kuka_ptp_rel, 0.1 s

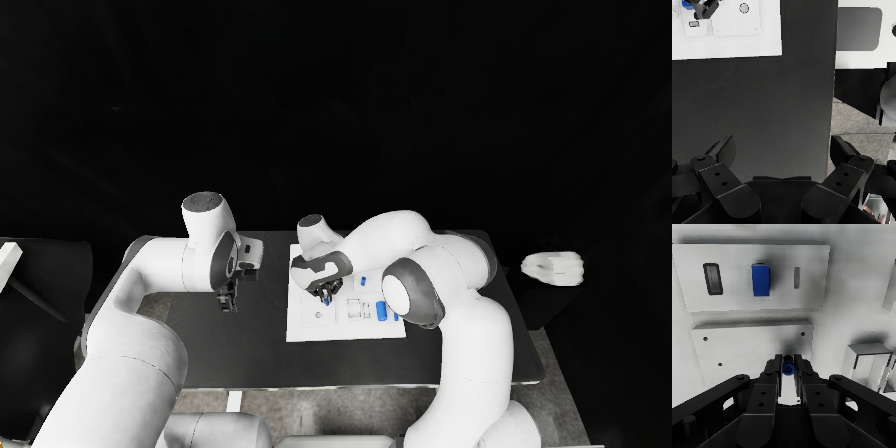R joints 11 30 19 -116 -14 129 -6, 460 19 45, -21 -14 -97, 4 -99 13, 11. L joints 0 -40 -1 -153 0 112 45, 331 247 307, -2 1 -100, -100 1 2, 85. Camera -111 21 1093, 65 -3 -76, -2 -100 2

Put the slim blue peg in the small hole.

R: PTP_REL {A1 -0.23, A2 -1.05, A3 -0.04, A4 -2.09, A5 -0.34, A6 2.93, A7 0.28}
R: GRIP(0.0)
